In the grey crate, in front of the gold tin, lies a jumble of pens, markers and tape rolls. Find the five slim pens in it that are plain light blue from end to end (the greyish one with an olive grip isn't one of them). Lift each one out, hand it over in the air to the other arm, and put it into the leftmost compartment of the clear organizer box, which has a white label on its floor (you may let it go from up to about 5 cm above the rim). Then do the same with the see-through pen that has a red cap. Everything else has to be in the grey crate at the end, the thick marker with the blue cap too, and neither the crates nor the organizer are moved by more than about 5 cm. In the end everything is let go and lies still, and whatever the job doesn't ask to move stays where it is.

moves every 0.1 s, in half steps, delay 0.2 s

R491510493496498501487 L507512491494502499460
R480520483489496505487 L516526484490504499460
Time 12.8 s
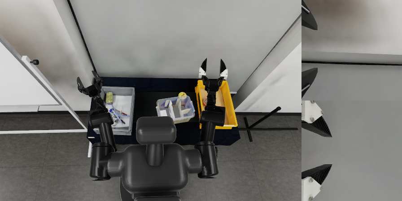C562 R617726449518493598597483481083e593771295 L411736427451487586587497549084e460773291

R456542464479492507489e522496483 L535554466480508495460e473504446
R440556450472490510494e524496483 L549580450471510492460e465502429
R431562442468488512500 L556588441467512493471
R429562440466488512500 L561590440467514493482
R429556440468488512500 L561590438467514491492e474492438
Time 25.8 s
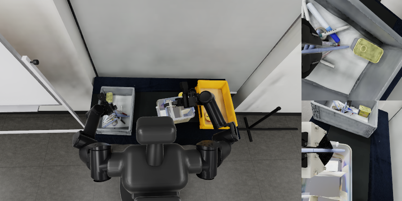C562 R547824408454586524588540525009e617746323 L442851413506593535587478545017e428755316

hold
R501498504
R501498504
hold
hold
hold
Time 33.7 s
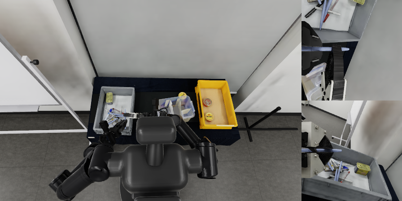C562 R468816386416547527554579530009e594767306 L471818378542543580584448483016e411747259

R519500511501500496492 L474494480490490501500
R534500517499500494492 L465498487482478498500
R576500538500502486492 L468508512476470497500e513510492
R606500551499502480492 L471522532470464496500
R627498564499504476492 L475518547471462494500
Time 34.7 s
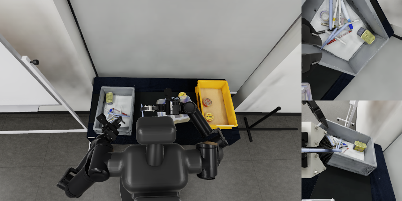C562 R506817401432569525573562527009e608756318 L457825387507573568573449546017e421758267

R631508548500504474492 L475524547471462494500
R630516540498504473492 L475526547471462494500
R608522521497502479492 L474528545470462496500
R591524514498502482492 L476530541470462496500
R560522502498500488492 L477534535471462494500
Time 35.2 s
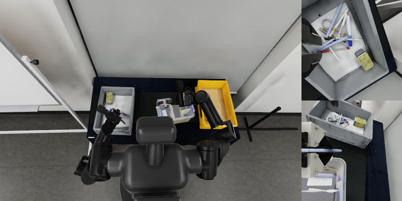C562 R535819411448581525585547526009e614747325 L451831397492588547550463578017e434767284

R536514501499500492492 L478538529469462494500
R518506500 L475544523469462494500
R508502499 L475544519471462494500
R504502501e512488502 L478540511474468497500
Re512486502 L483532508478474497500e512462578
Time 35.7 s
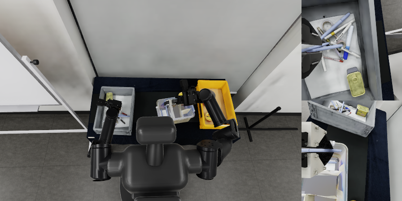C562 R546822412454586525588540525009e617743326 L445841404486597517518485597017e447766308

R504502501 L485522504484482498500e498468556
L486512502490490503500
L492506499496496501500
hold
L498502498
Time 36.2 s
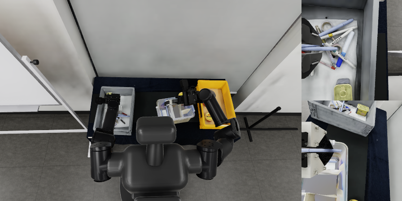C562 R547823412455586525589539525009e618742326 L442847406486599501500499600017e450760324

L499502496
L499504496
L499502496
hold
hold
hold
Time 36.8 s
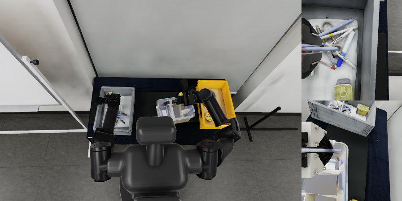C562 R547823412455586524589539525009e619742326 L442847406486599501500499600017e451759324

hold
R500510500 L510518499499500504500
R500518500 L520530501
R502522498 L526532500499500504500
R501518496 L512516502
R499518496 L506516501
R500520498 L499516504e498486518
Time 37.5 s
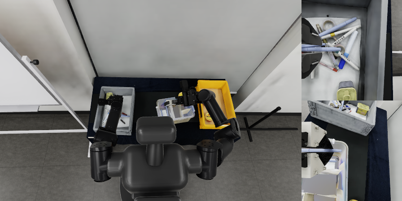C562 R547825412455586525588539525009e618742326 L445852406484599500500500600017e454759326

R501520496 L500516502e496486518
R501518496 L492512503
R499514496 L496508501
R499510496 L498508502
R498506498 L501510504
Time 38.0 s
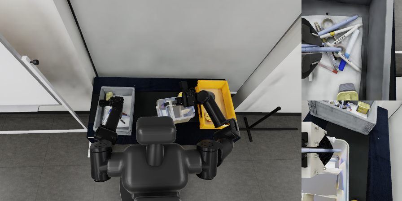C562 R547829412455586525588539525009e618743325 L445857406483599500500500600017e454757329

L502512502
R500504498500500500518 L502506502500500500482
R500502498500500500518 L502502502500500502482
R500500500500500500515 L502500502500500500489
R500500502500500500508 L504500501500500500493e493494505
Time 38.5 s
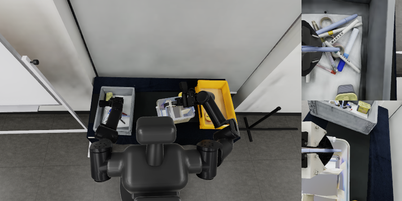C562 R547829411455586525588540525014e618743325 L444859406483599501500499600010e455756330

L502500500500500500493e491494505
L498500502500502502493
hold
hold
hold
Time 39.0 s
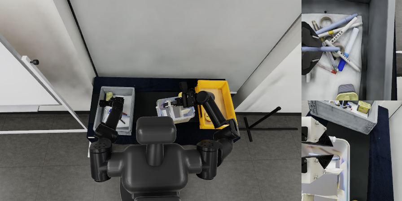C562 R547829412455586525588539525025e618743325 L444859406483598500500500600008e454755331

R500490500 L500494500
R498480500 L500486500
R494456501 L500468500
R494436503 L502454498
R480432495501500504511 L504434503
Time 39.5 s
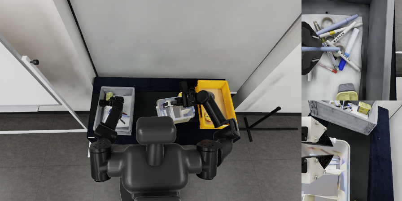C562 R546827411455586524588540525025e618743325 L445856406483599500500500600008e453756330

R471436488501500506511 L506422503
R458458470501498510509 L508416497504508501493
R449476461502498514505 L513418490504516503493e442502470
R448490451500496516500 L522440475504534503493e420492465
R446492448498496516500e512514467 L527458463505550507493
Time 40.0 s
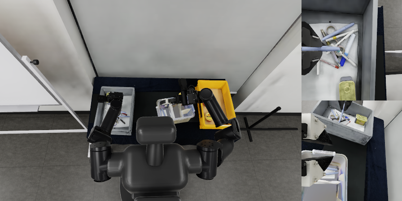C562 R538813407450583525586545526034e619743324 L445838405482598501503500600008e444759322

R448492453500498514500 L531480450503554506493
R444494450500496514500 L535490448501554506493
R444496448500496516500 L531492450503552506493
R446492454500498516500 L531490452503552504493e438472469
R444492450500498516500 L529492449501552506493e438466478
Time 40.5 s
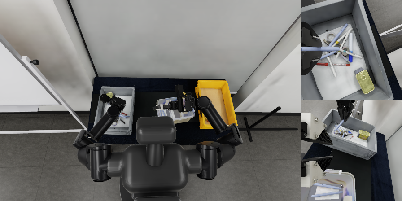C562 R522810394436574523577557529035e621748315 L451828395480597515548496588008e424755312

R442492452500496516500 L529490451503554506493
R444494450500496516500 L533488452503554504493
R444492452500496516500 L527490449501552506493
R442492450498496514500 L529492449503550506493
R442490452500498514500 L529492449503550506493
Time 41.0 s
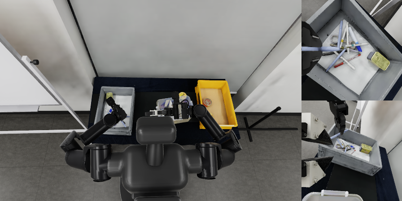C562 R509808384427565521568567531035e620752308 L457825386484595527580497560008e412749305

R442490452500498516500 L529494447501550506493
R444494450498496516500 L527492451501550506493
R453494459498496512500 L522492459501542504493
R460496464501498510500 L517492466501534504493
R475496476501498508500 L511496475499522504493
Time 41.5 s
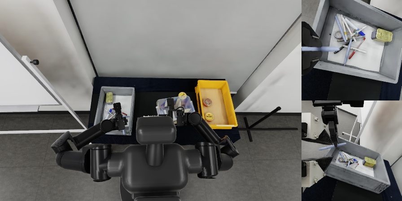C562 R495806373419555519558575532035e618757301 L464823375492593536598501519008e404741302

R485500480 L508498483500514502493
R493498493e491508491 L505500491500506500493
R496500497 L503502492
L503502492
L501502492
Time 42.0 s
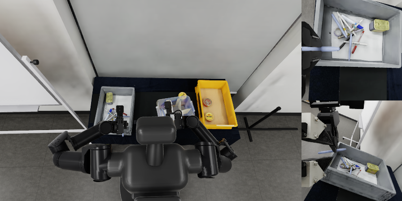C562 R490805368416551517554577533035e616759298 L466822371495592538600503504008e402739301

L501502494
L501504494
L501502494
hold
hold
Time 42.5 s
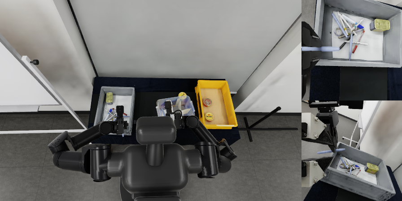C562 R490805368416551518554577533035e615760297 L466822371496593538600503504008e402738301

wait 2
R491506505500502502500 L501498506497504494493
R481512509500504502500 L504496513496506487493
R458526514501508504500 L501486536493512475493
R439536522503512506500 L506482547489518462493
R433538515501510506500 L494474562489516460493
R438534512501506504500 L498476560490516458493
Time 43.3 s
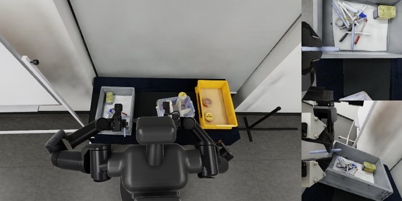C562 R485809373416549523554578532035e611763297 L469821372514594531599486496008e400735302

R450526513 L498478556489514462493
R458520510 L499482550490514466493
R462514509 L505484537493510475493
R462512499 L511484524496506483493
R474508500 L504494513499502492493
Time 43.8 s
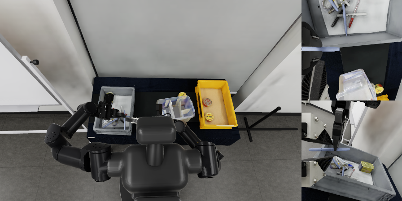C562 R472817377416547528554578530035e599768297 L470816384551585515586451485008e401731311

R487504506 L497500506
R492500503500502502464
R494498501500502502464
R496498497500500500472
R498498500500500500489
